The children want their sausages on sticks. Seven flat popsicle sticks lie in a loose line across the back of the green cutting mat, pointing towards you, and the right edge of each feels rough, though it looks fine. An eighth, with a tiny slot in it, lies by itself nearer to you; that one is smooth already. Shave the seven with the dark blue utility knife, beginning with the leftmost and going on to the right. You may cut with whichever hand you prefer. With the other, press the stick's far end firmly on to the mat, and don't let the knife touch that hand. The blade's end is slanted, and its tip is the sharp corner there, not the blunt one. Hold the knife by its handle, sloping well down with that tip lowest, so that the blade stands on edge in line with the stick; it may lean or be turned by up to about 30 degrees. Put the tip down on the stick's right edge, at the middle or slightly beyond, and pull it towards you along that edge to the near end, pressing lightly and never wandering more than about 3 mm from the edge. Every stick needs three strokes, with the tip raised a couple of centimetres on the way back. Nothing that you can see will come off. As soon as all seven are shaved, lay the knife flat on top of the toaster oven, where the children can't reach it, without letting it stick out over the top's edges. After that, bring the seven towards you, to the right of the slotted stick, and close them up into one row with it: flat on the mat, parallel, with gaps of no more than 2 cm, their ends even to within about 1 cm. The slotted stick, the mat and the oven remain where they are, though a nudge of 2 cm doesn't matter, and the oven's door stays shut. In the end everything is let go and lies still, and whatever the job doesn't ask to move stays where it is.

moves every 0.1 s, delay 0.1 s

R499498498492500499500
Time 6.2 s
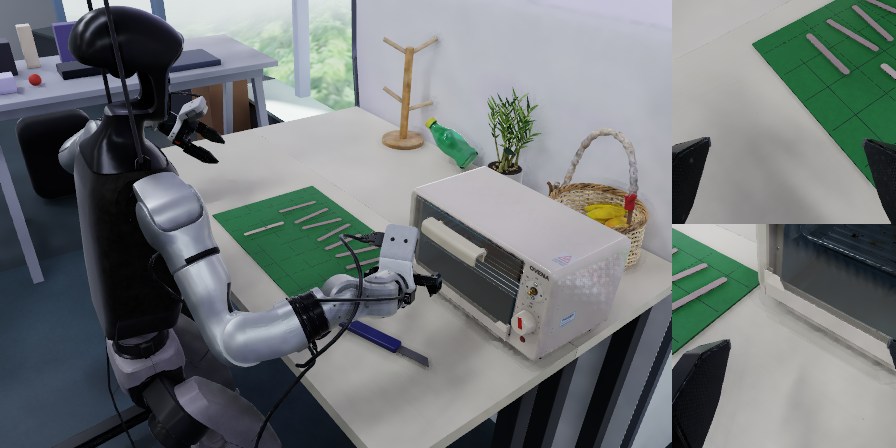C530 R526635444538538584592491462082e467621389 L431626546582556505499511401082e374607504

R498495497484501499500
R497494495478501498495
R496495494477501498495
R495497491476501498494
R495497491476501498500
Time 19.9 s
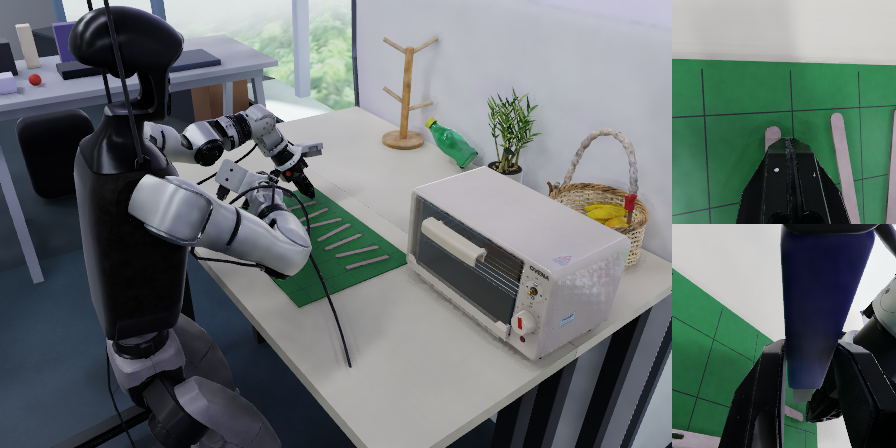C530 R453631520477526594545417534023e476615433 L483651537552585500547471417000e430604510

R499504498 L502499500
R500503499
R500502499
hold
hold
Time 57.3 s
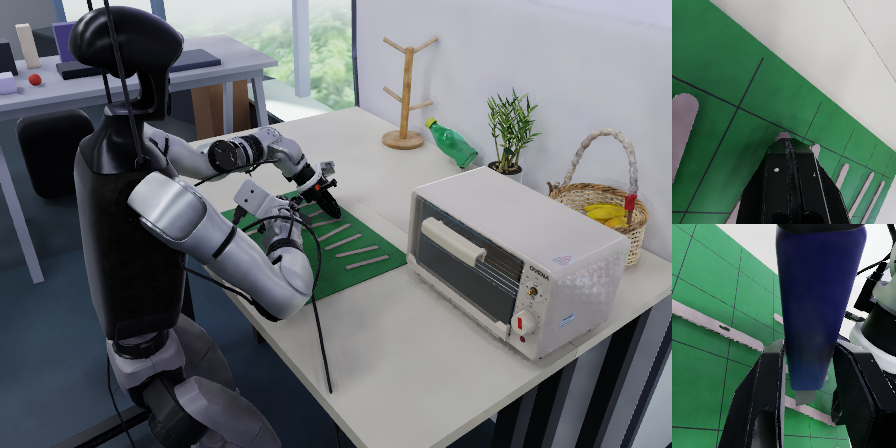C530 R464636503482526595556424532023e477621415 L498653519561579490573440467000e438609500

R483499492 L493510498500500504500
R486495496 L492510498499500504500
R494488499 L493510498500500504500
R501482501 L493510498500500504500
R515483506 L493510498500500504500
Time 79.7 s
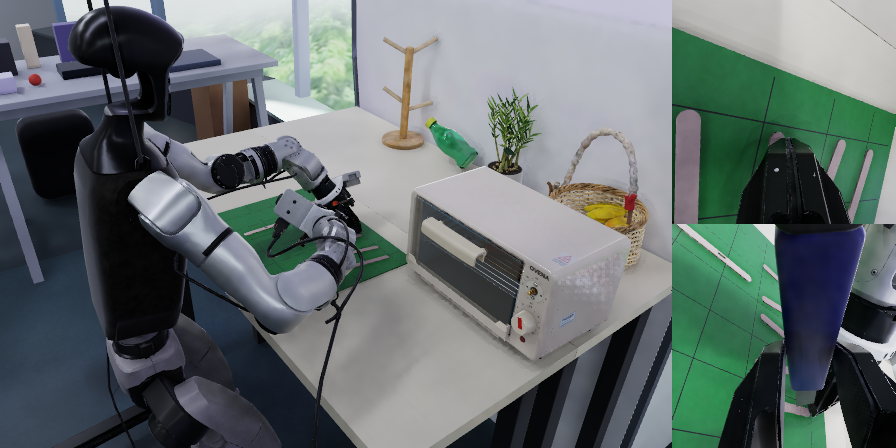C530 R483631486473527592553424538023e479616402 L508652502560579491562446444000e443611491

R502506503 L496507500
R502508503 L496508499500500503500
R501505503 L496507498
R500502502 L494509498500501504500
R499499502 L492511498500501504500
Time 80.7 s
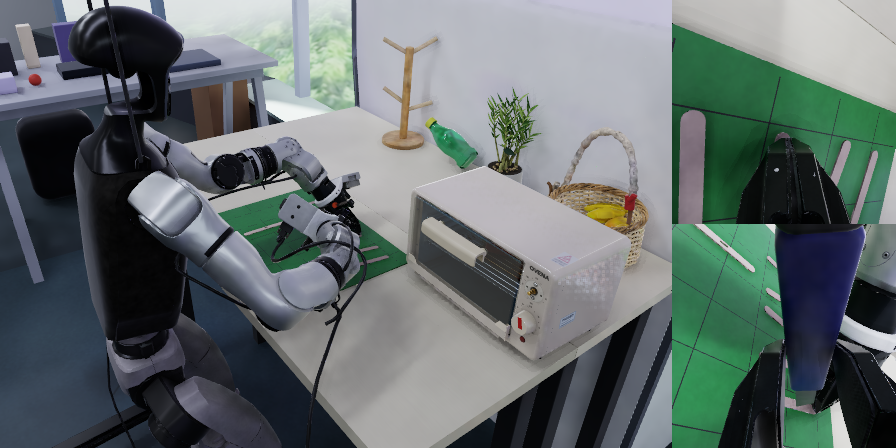C530 R484634487472527592553424538023e479617404 L508653502560579491563446444000e443611491

L493511497500501504500
L493511497500500504500
L493511498500500505500
L493510498500500504500
L493510497499501504500
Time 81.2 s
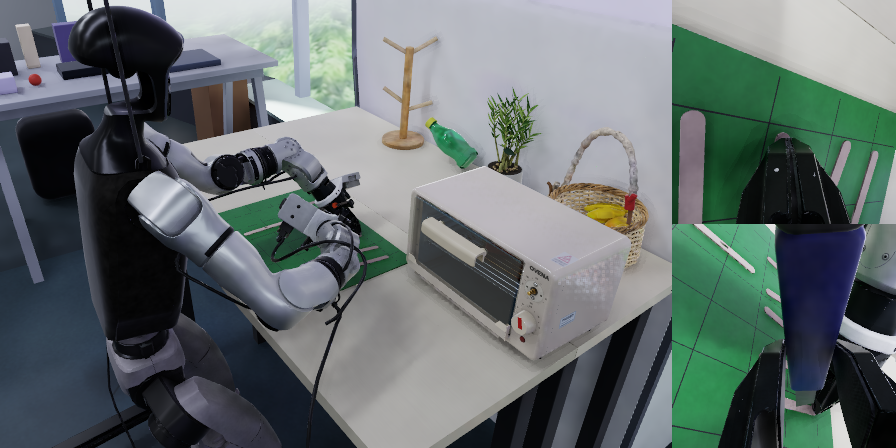C530 R484634487472527592553424539023e479617404 L508653502560579491563446444000e443611491

L493510498500500504500
L493510498500500504500
L493510499500500504500
L493510498499500504500
L493510498499500504500
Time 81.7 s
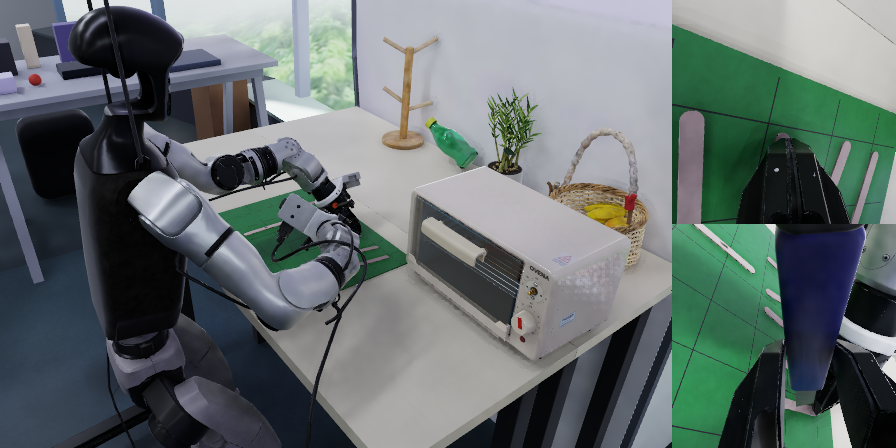C530 R484634487472527592553424539023e479617404 L508653502560579491563446444000e443611491

L493509499499500503500
L494509499500500503500
L493510498499501504500
R501503500 L493510498499501504500
R501506500 L493510498500501504500
R501507499 L493510499500500504500
R501507498 L493510498500500504500
R498506496 L493510498500500504500
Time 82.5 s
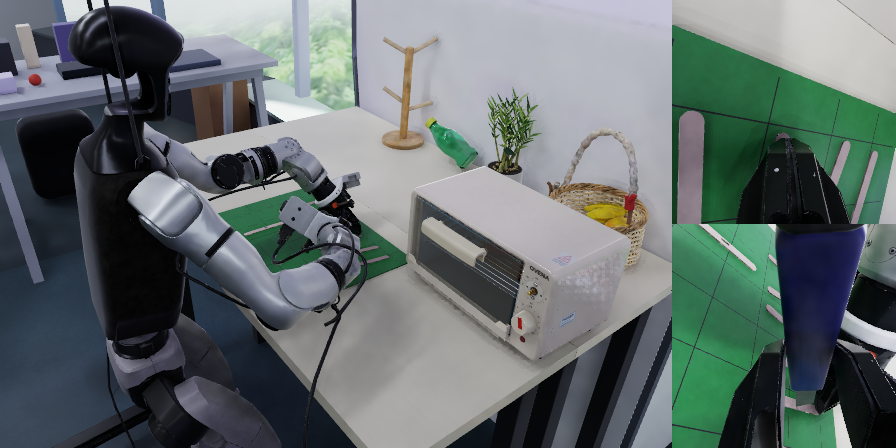C530 R484635487472527592553424538023e478617405 L508653502560579491563446444000e443611491

R494505495 L493510499500500504500
R489504491 L493510498500500504500
R486504488 L493510498500500504500
R483504486 L493510498500500504500
R480503485 L493510498499500504500
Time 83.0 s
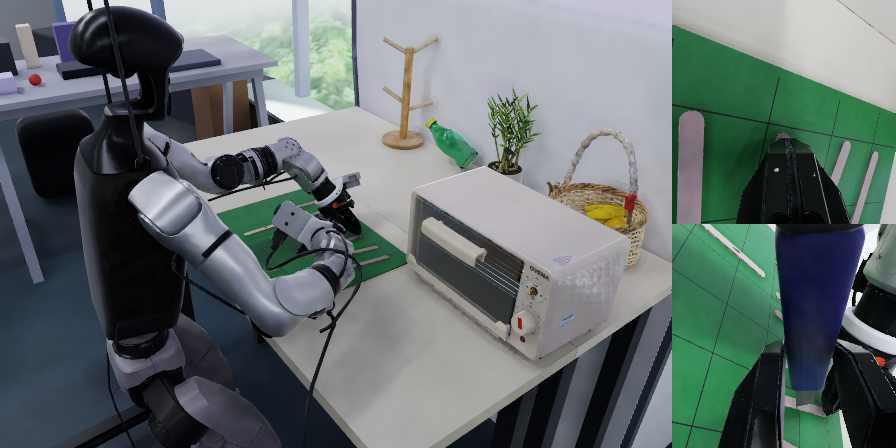C530 R481636484472526593553424537023e477618401 L508653502560580491563447443000e443611491

R479503484 L493510498499500503500
R479503485 L493510498499500504500
R484498489 L493510499499500503500
R487494494 L493510498499500504500
R495486499 L494509499500500504500
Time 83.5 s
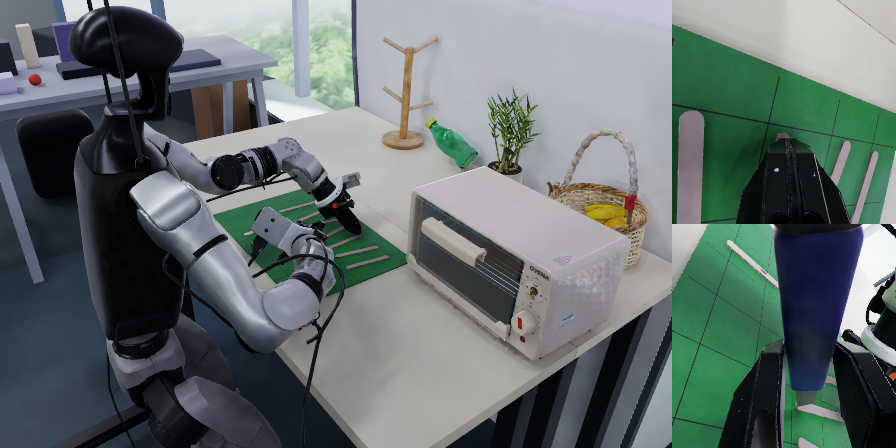C530 R474636479472526592553424538023e474617394 L508653502560579491563446443000e443611491

R501481502 L493510498499500504500
R514484509 L493510499500500504500
R524488515 L493510499499500503500
R529501518 L493510499499500504500
R528511516 L493510499500500504500
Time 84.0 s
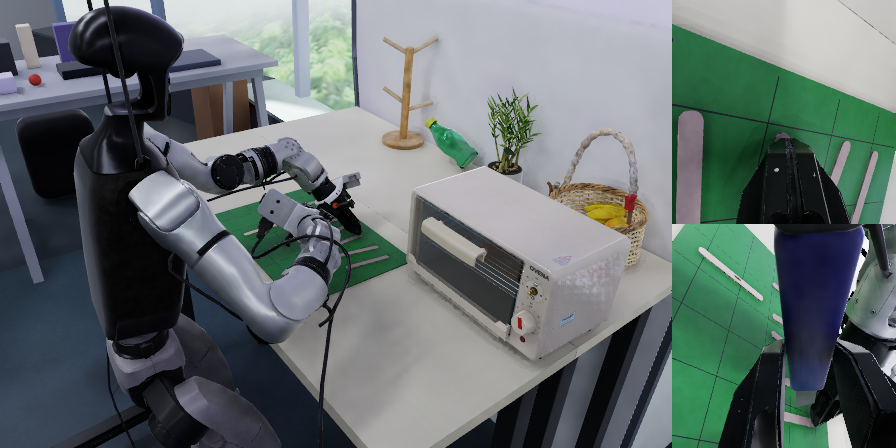C530 R478628483472526592551423537023e477616397 L508653502560580491563446444000e443611491

R519519509 L493510499500500504500
R512519504 L493510499500500504500
R505517500 L493510499500500504500
R503513500 L493510499500500504500
R501510498 L493510499500500504500
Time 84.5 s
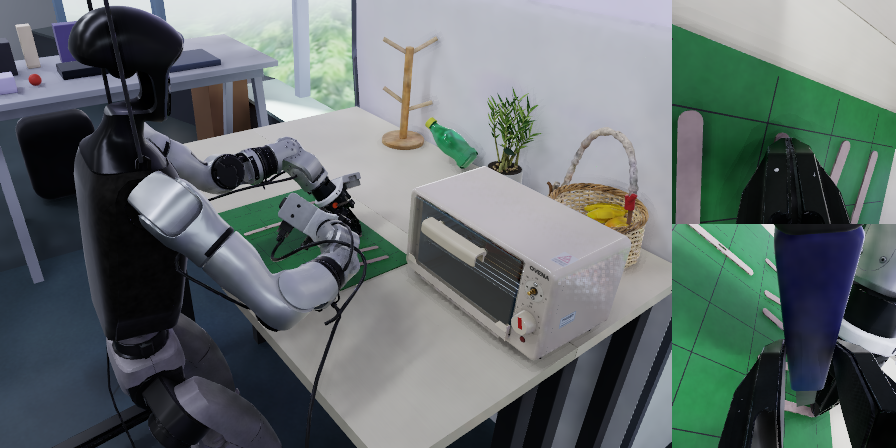C530 R484634487472527592553424538023e479617404 L508653502560580491563446443000e443611491

R500509497 L493510499500500504500
R497506496 L493510499500500504500
R494506495 L493510499500500504500
R489504491 L493510499500500504500
R486504489 L493510499500500504500
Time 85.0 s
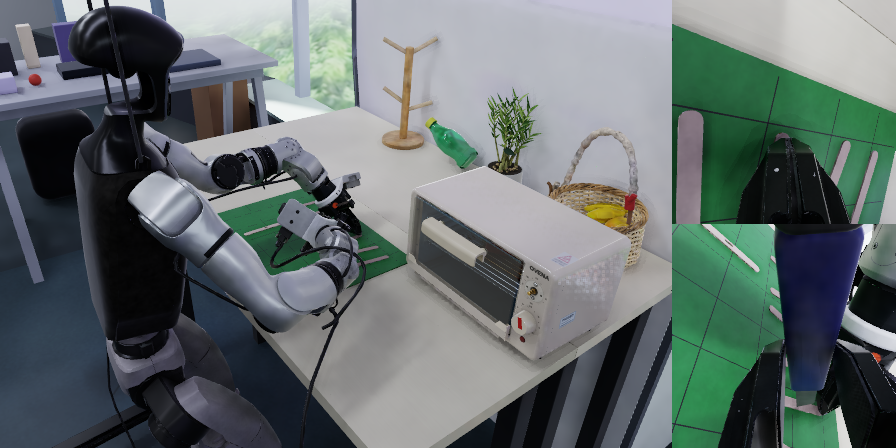C530 R483636486472526592553424537023e478618404 L508653502560580491563446443000e443611491

R482503486 L493510499500500503500
R480503485 L493510499500500504500
R480503484 L493510499500500504500
R480503485 L493510499499500504500
R484498489e490502486 L493510499500500504500
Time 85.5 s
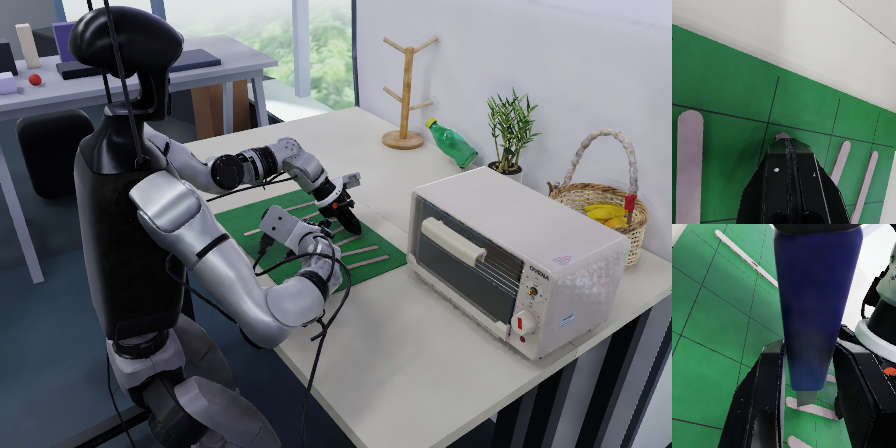C530 R476636481472526592553424537023e475618396 L508653502560580491563446443000e443611491

R487494493e492501490 L493510499500500504500
R495486499 L493510499500500504500
R501481502 L493510499500500504500
R513484509 L493510499500500504500
R520488513 L493510499500500504500
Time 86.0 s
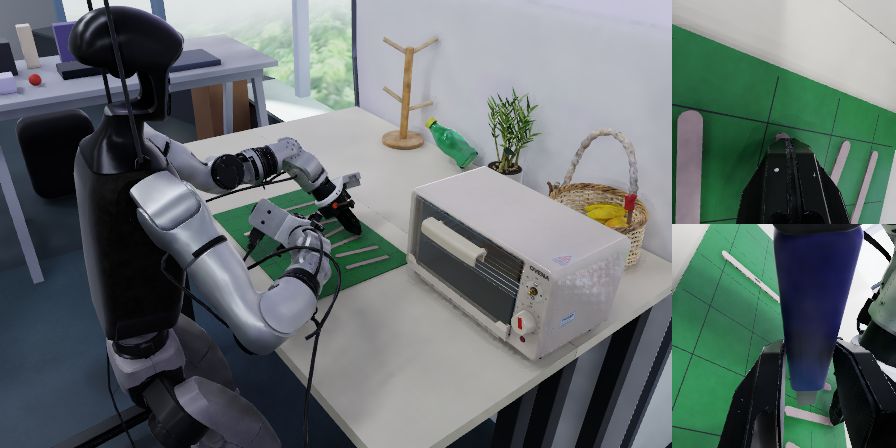C530 R473632479472527592552423538023e473618393 L508653502560580491563446443000e443611491

R520496511 L493510499500500504500
R517503508 L493510499499500503500
R514508507 L493510499499500503500
R512509507 L493510499500500504500
R509509505 L493510499500500504500
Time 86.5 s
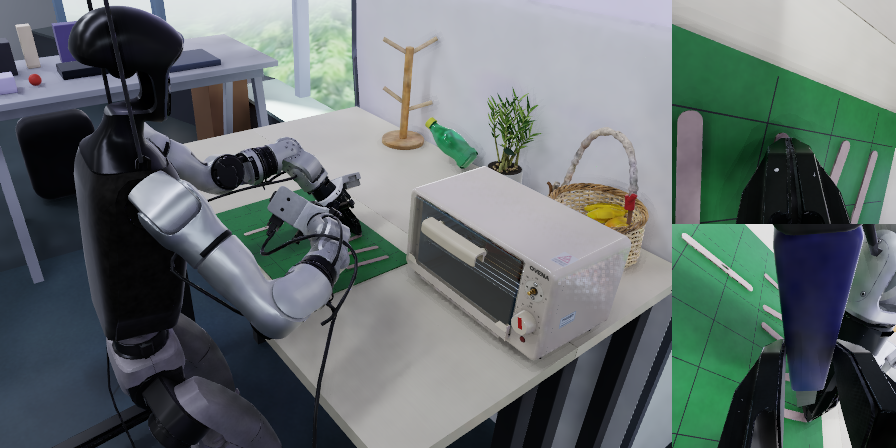C530 R481629485472526592552423537023e477617400 L508653502560579491563446444000e443611491

R507507503 L493510499500500504500
R505505502 L493510499500500504500
R504506501 L493510499500500504500
R502508501 L493510499500500504500
R502510501 L493510499500500504500
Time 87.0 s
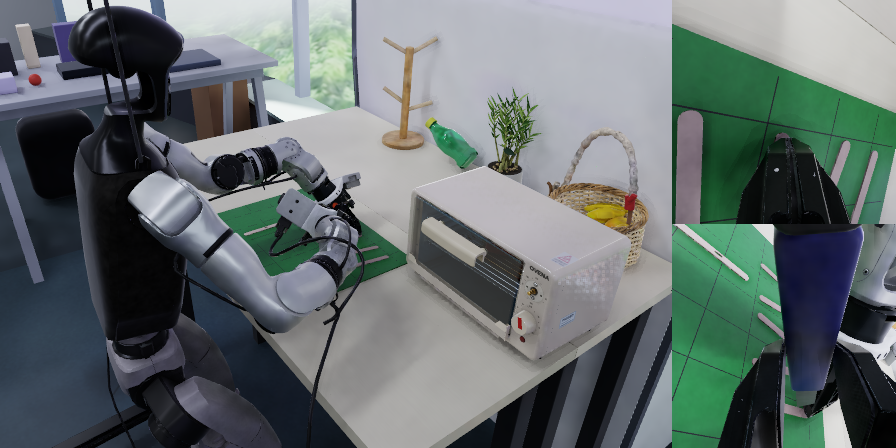C530 R484632487472526592553424538023e478617403 L508653502560579491563446443000e443611491

R502509501 L493510499500500504500
R501505500 L493510499500500504500
R500503499 L493510499500500504500
L493510499500500504500
L493510499500500504500
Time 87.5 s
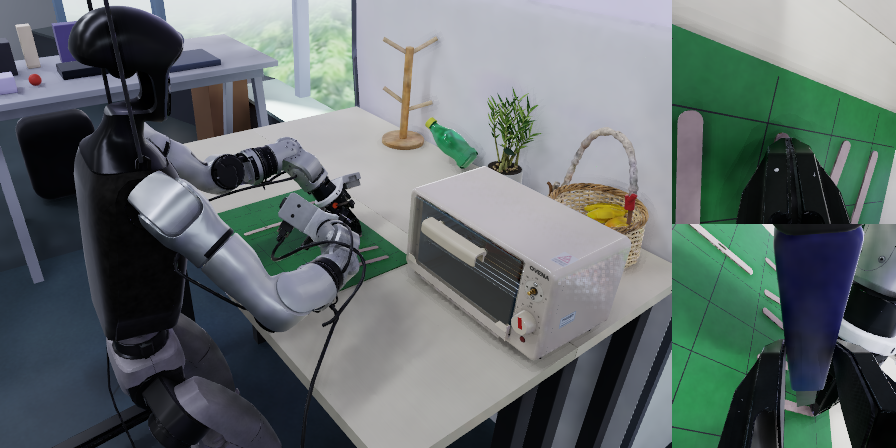C530 R484634487472527592553424538023e478618405 L508653502560580491563446443000e443611491

L493510499499500504500
L493510499499500504500
L493510499500500504500
L493509499500500503500
L493510499500500503500
L493510499500500504500
L493510499500500504500
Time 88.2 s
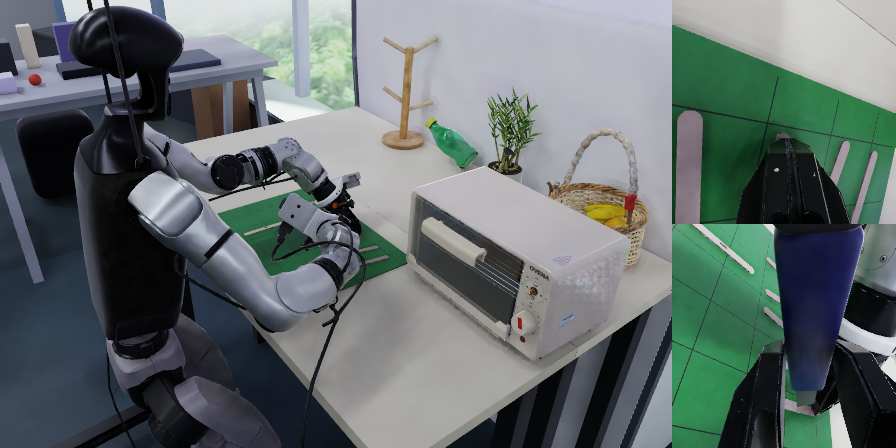C530 R484634487472527592553424538023e478618405 L508653502560579491563446443000e443611491

L493510499500500504500
L493510499500500504500
R501503500 L493510499500500504500
R501506501 L493510499500500504500
R502508500 L493510499500500504500
R500507499 L493510499500500504500
R497505497 L493510499500500504500
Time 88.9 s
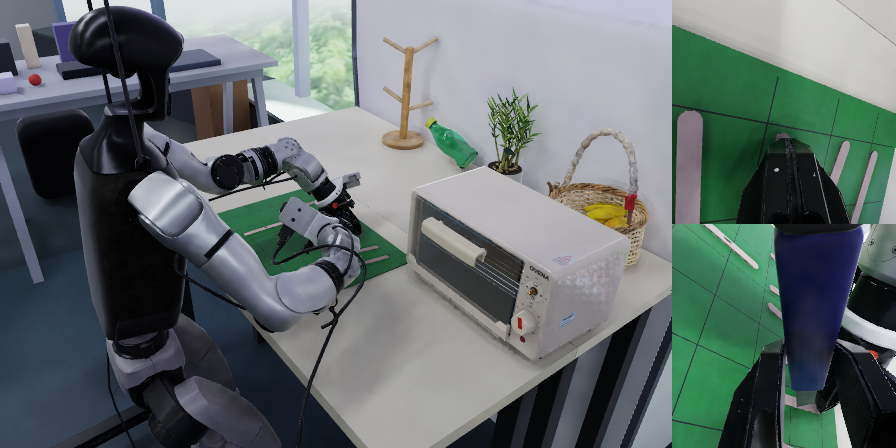C530 R484636487472527592553424538023e478618405 L508653502560579491563446443000e443611491

R494504496 L493510499500500504500
R489504493 L493510499500500504500
R486503490 L493510499500500504500
R482503487 L493510499500500504500
R480503486 L493510499499500504500
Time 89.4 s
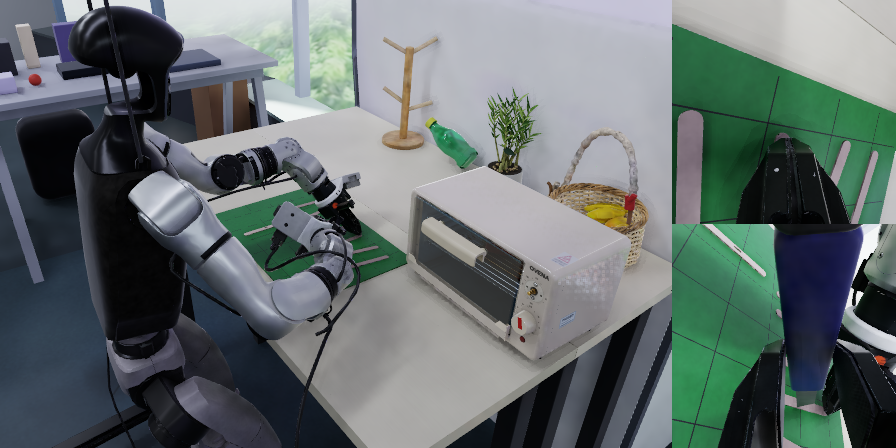C530 R481636484472526593553424537023e476619401 L508653502560579491563446443000e443611491

R480503486 L493510499499500504500
R481502486 L493510499500500504500
R484498490 L493509499500500503500
R487494495 L493510499500500504500
R495485501 L497503500500500501500
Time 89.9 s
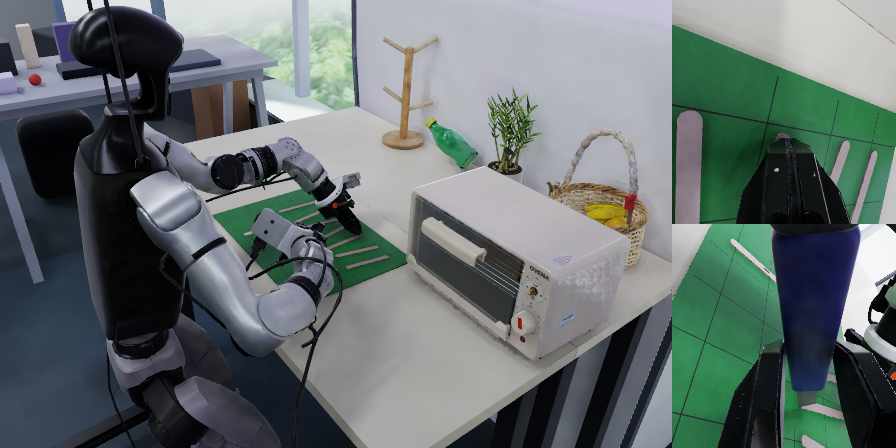C530 R473636478472527592553424538023e472619394 L508653502560579491563446443000e443611491

R502478504 L502497501500500499500
R508481503501503500490 L505490501
R510486501501505500490 L509483502
R513495499501506500490 L511481495499501497500
R516499498501507500490 L513481490499502494500
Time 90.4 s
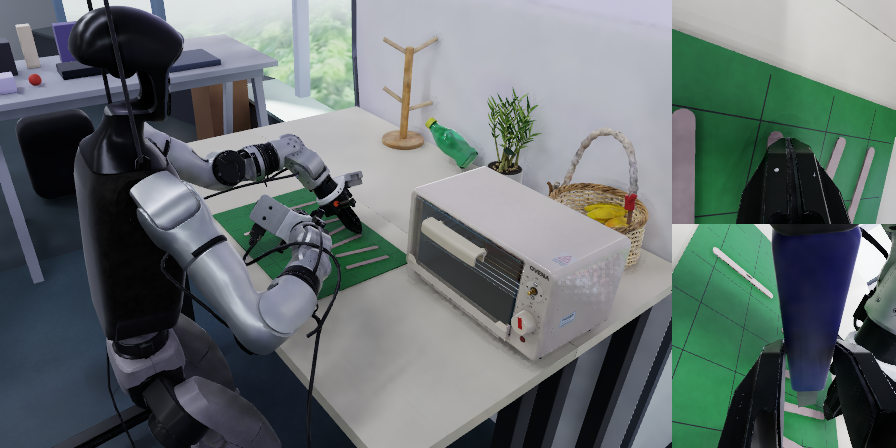C530 R475630479475527593552423537023e473617393 L509651502558581491563448442000e444609491

R516502498501507500490 L514486484499503493500
R515503498501506499490 L514489483499503493500
R512503498501505499490 L513492484498502493500
R510502499501504499490 L511493489499501494500
R507502499500503499490 L509495492499501495500
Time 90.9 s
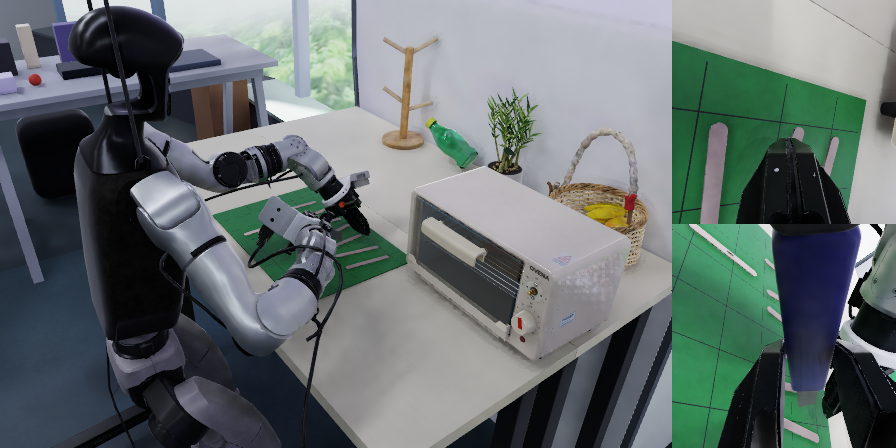C530 R480630478483526595554422531023e473617392 L512649495562578487558444440000e445609488

R506502499500503499490 L509496493499501495500
R506502499500503500490 L508498493499502495500
R506502499500503500490 L507500493500502495500
R506502499500503499490 L507500494500501496500
R506503499500503499490 L507498495500501496500
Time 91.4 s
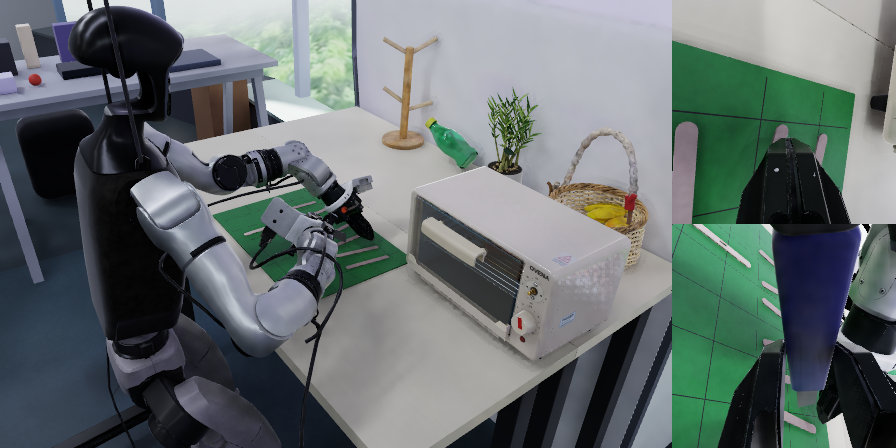C530 R481631478486525596554421529023e473617392 L514650492564575485554442440000e445610487

R504502500 L506496497500500497500
R503501500 L505494499500500497500
R502501500 L505494500500500497500
L504494501
L504494502
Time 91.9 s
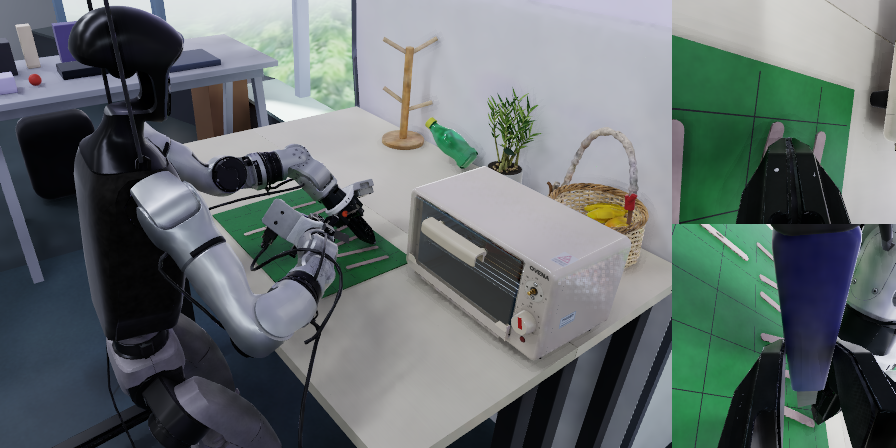C530 R483631478488526596554421528023e472617391 L515651491565575484553441439000e445610487

L503494502
L503496501
L502496501
L501498500
hold
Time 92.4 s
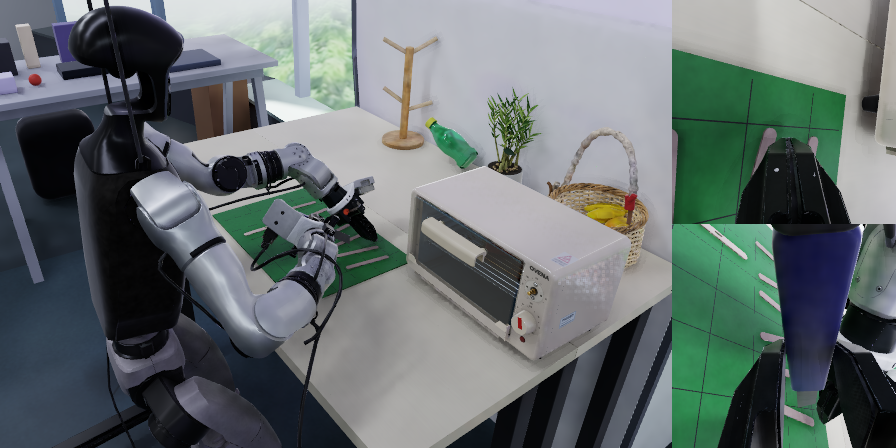C530 R483631478488526596554421528023e472617391 L516650491566573484552440439000e445610487

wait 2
L500503500
L501507500
R505501502 L501509499
R510501504500501501490 L500509500
R513503505 L500507500
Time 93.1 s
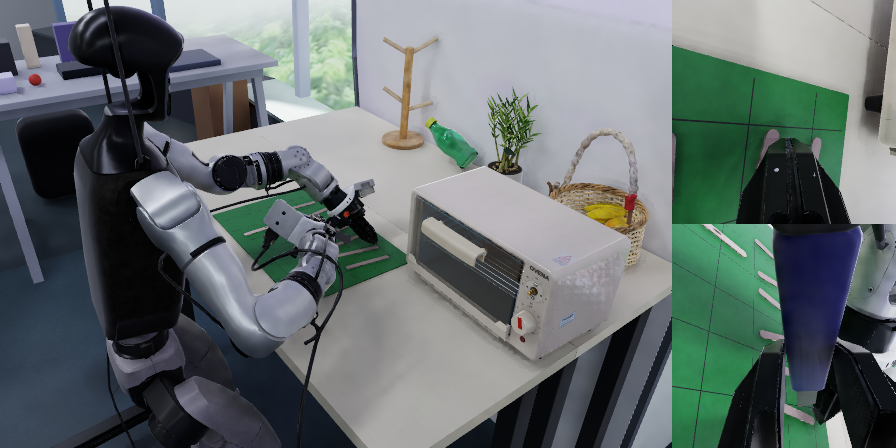C530 R484632478489526596555421527023e472617392 L516651491567573483552439440000e445610487

R511504504 L499506501
R506503503 L499504501
R503504502 L498505501501500502500
R501505502 L496507500
R501506502 L496507500
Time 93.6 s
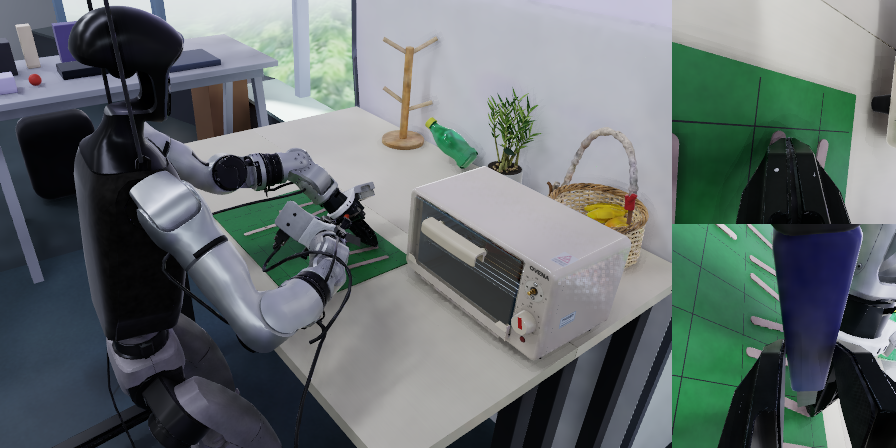C530 R488633479490526596555421527023e474618394 L516652491567573484552439440000e445610487

R501504502 L496506500
L494509499500500504500
L493511498500500505500
R499498501 L493512498500500505500
R499498501 L493511498500500504500
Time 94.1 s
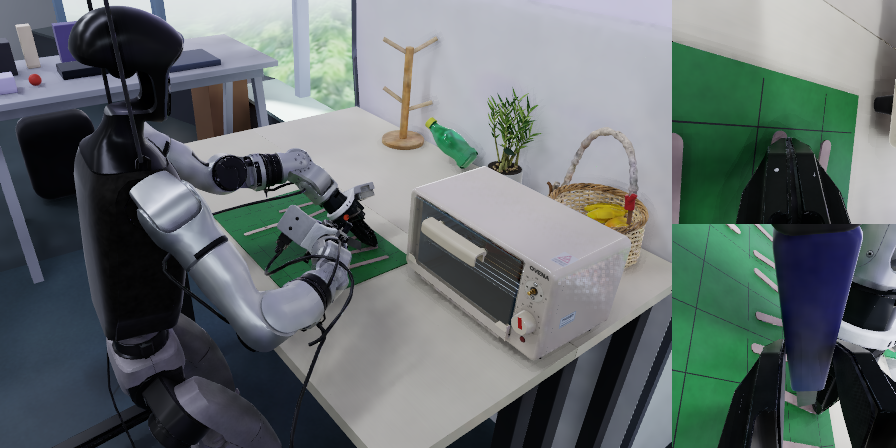C530 R489636480490526596556422527023e474619395 L516653491567573484552439440000e445610488

R499498501 L493511498500501504500
L493511498500501504500
L493511498500500504500
L493511498500500504500
L493511498500500504500
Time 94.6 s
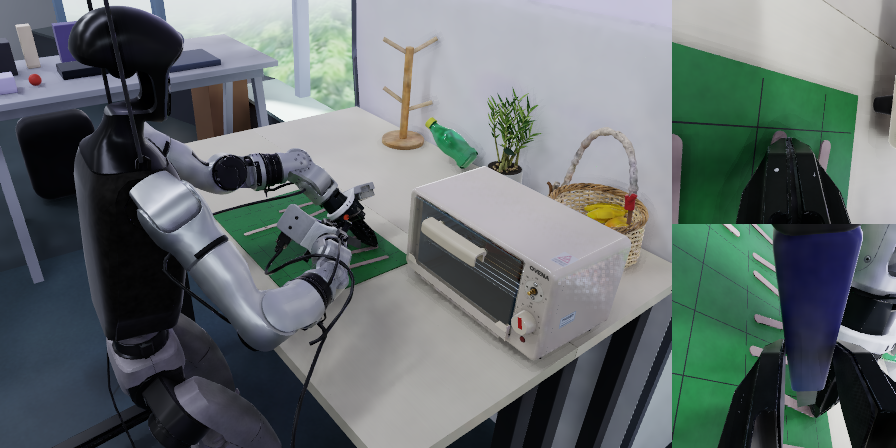C530 R488635480489526596555421527023e474618396 L516653491567573484552439440000e445610488

L493511498500500504500
L494510499500500504500
L494510499500500504500
L493510498500500504500
L493510499500500503500
L493510499500500504500
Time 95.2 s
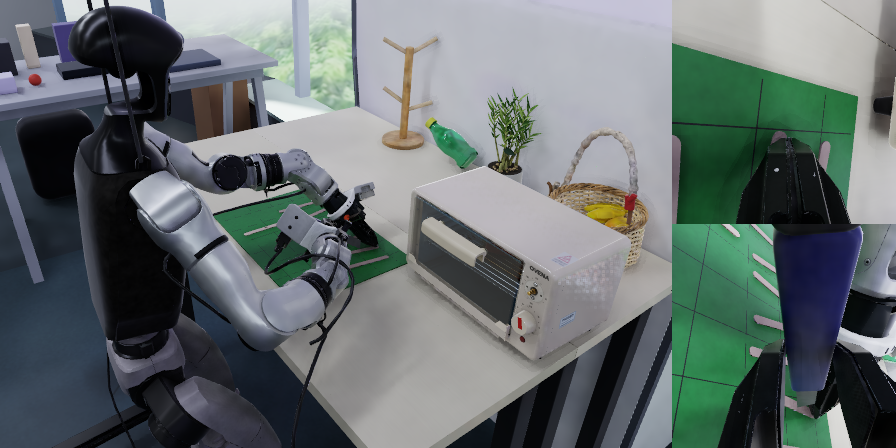C530 R488635480489526596555421527023e474618396 L516653491567573484552439440000e445610487

L493510499500500504500
L493510499500500504500
L493510499500500504500
L493510499500500504500
L493510499500500504500
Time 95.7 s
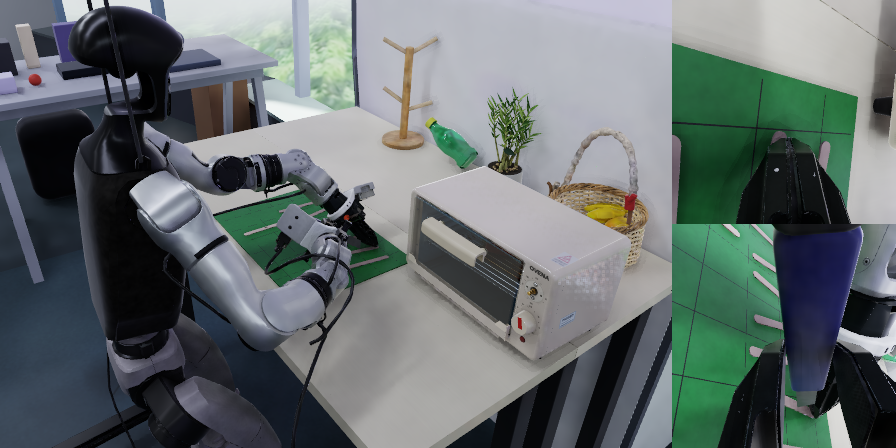C530 R488635480489526596555421527023e474618396 L516653491567573485552439440000e445610487

R501503500 L493510499500501504500
R501506501 L493510499500501504500
R501508500 L493510499500501504500
R499508499 L493510499500500504500
R496507498 L493510499500500504500
R493506497 L493510499500500504500
R487504495 L493510499500500504500
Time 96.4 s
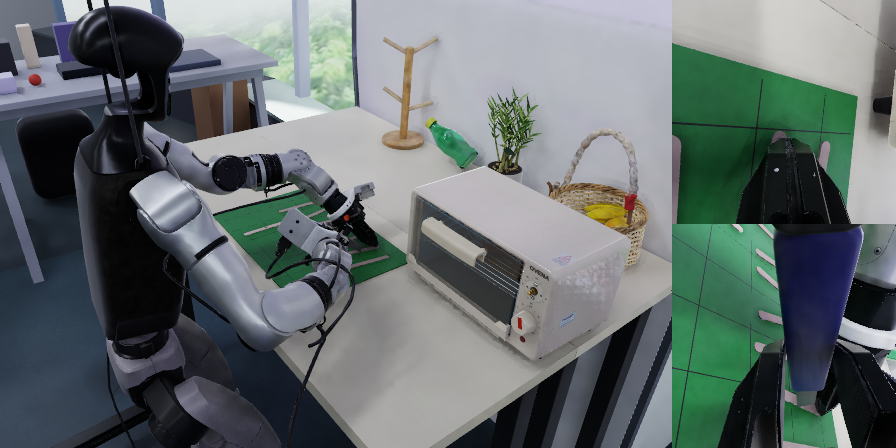C530 R488637480489525596556422527023e473619396 L516653491567572484552439440000e445610487

R483502494 L493510499500500504500
R479503492 L493510499500500504500
R477502491 L493510499500500504500
R477502491 L493510499500500504500
R477502491 L493510499500500504500
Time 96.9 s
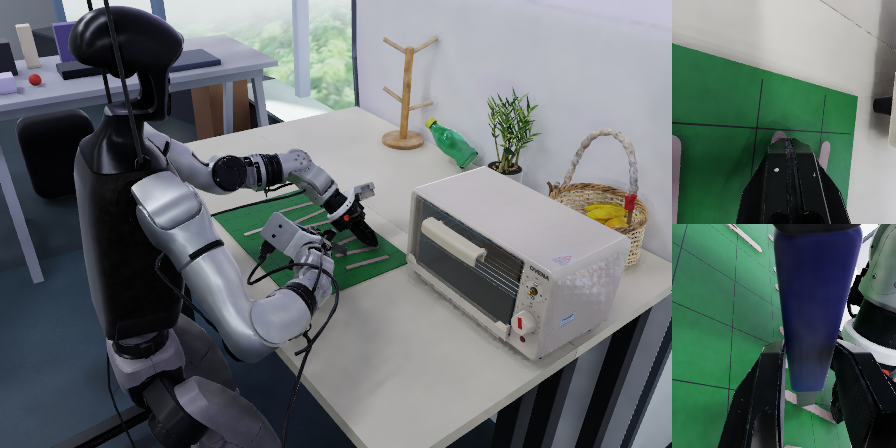C530 R481637477489525596556422527023e470619391 L516653491567572484552439440000e445610487

R482498495 L493510499500500504500
R486493498 L494509499500500504500
R495486501 L494509499500500504500
R501482502 L494510499500500504500
R516484505 L494509499500500503500
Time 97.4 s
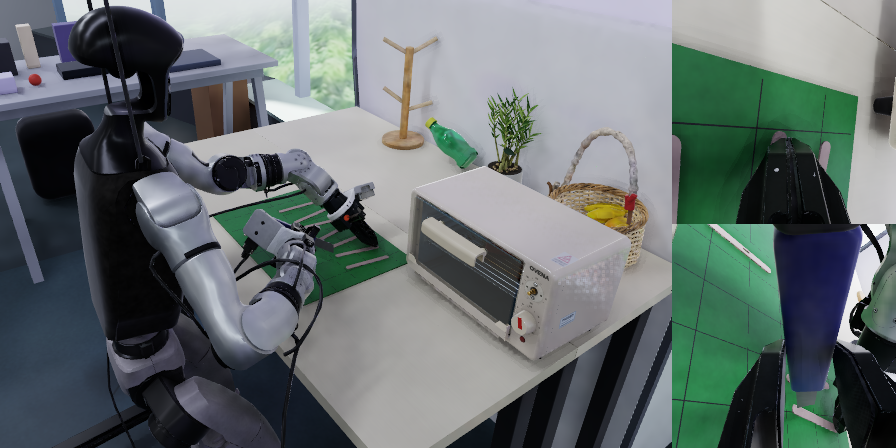C530 R475635476489525596555421527023e467619388 L516653491567573485552439440000e445610487

R527488509 L494509499500500503500
R533501510499500501490 L494509499500500503500
R532511509 L494509499500500504500
R521518506 L494509499500500504500
R511520502 L494509499500500504500
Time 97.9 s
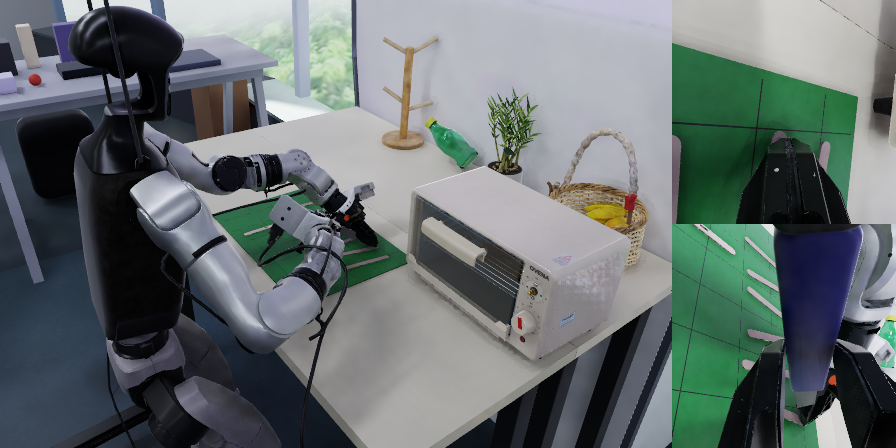C530 R486630480489525596554420527023e473617393 L516653491567573485552439440000e445610487

R504517500 L494509499500500503500
R503513500 L494509499500500503500
R501510500 L493509499500501503500
R499509499 L493509499500501504500
R496506498 L494509499500501504500
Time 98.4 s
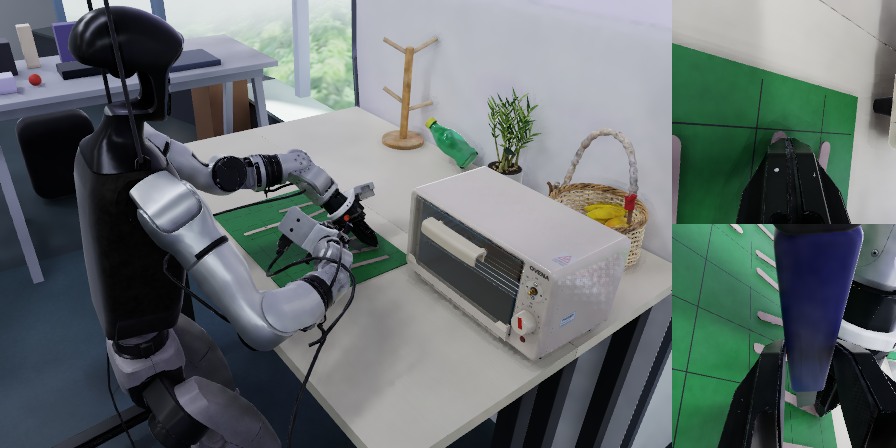C530 R489636480488526596556422528023e474619396 L516653491567572485552439440000e445610487

R493505497 L494509499500500504500
R487504495 L494509499500500503500
R483503493 L494509499500500503500
R479503492 L493509499500500504500
R477502491 L493509499500500504500
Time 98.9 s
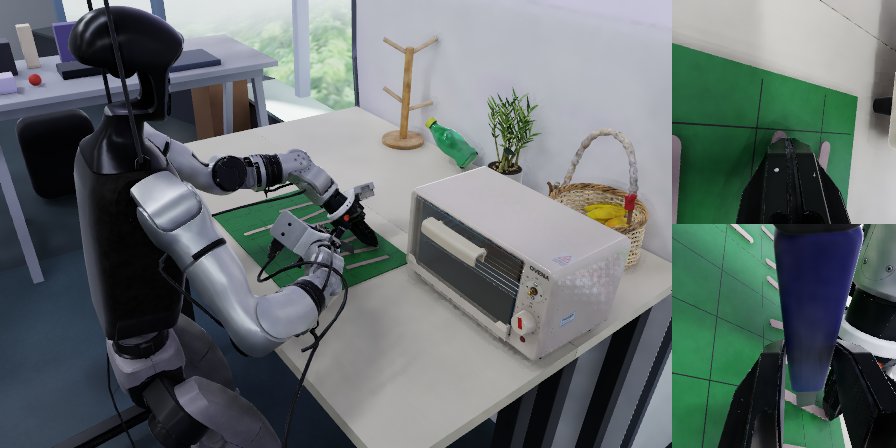C530 R484637478488525596556422527023e471620393 L516653491567572484552439440000e445610487

R477502491 L494509499500500504500
R477503491 L494509499500501504500
R482498495 L494509499500501504500
R486494498 L494509499500500503500
R495486501 L494509500
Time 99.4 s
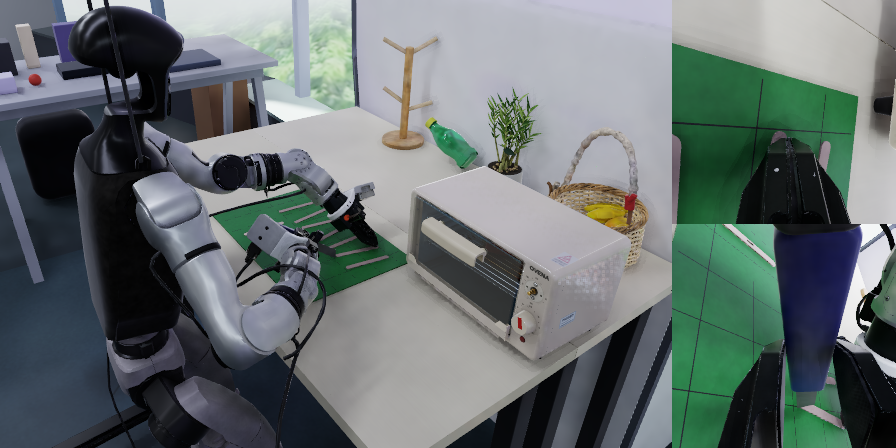C530 R476637475488525596556422527023e468619388 L516653491567573484552439440000e445610487

R501482502 L494509499500500503500
R514484505 L494509499500500504500
R522489507 L494509499500500504500
R523496506 L494509499500500504500
R518503505 L494509500500500503500
